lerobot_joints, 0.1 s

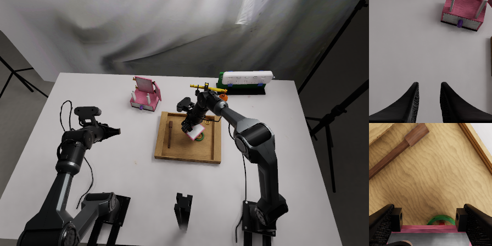R joints 31 123 -96 15 57 -28, 371 -8 79, 1 29 -96, 79 -59 -17, 72. L joints 12 58 -42 0 42 -1, 255 325 226, 62 6 -78, 9 -100 0, 22. Camera -119 -6 930, 51 2 -86, 5 -100 0
{"right_j1.pos": 31.0, "right_j2.pos": 122.9, "right_j3.pos": -95.6, "right_j4.pos": 14.8, "right_j5.pos": 56.8, "right_j6.pos": -27.8, "right_grip.pos": 72, "left_j1.pos": 11.8, "left_j2.pos": 57.5, "left_j3.pos": -41.6, "left_j4.pos": 0.0, "left_j5.pos": 41.7, "left_j6.pos": -0.5, "left_grip.pos": 22}

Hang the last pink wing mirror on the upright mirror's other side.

{"right_j1.pos": 29.0, "right_j2.pos": 121.6, "right_j3.pos": -93.0, "right_j4.pos": 22.1, "right_j5.pos": 52.1, "right_j6.pos": -22.4, "right_grip.pos": 31, "left_j1.pos": 11.8, "left_j2.pos": 57.5, "left_j3.pos": -41.6, "left_j4.pos": 0.0, "left_j5.pos": 41.7, "left_j6.pos": -0.5, "left_grip.pos": 23}
